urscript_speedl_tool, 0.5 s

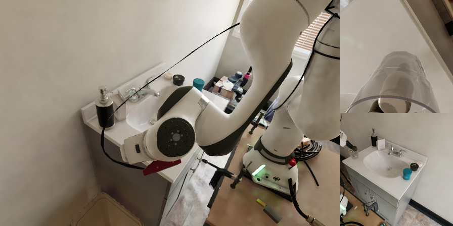R 1 517 400, -13 82 56, -92 12 -37, 19. Camera 642, 9 66 74, 99 -13 0

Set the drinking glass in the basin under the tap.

speedl(in_tool([0.000, 0.000, 0.000, 0.00, 0.00, 0.00]), a=5)
rq_move(196)
